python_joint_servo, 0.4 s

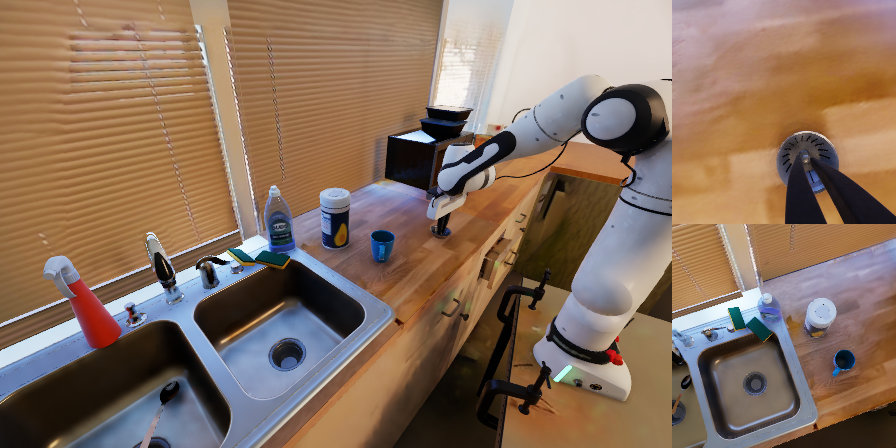R joints -23 2 -10 -136 3 139 29, 425 -277 280, 3 -2 -100, -29 -96 1, 12. Camera 250 736 855, 48 -73 -49, -84 -54 -1
arm.servo_j([-0.399, 0.037, -0.175, -2.375, 0.050, 2.424, 0.504])
arm.gripper.move(0.012)

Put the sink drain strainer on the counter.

arm.servo_j([-0.402, 0.031, -0.168, -2.377, 0.051, 2.409, 0.509])
arm.gripper.move(0.028)
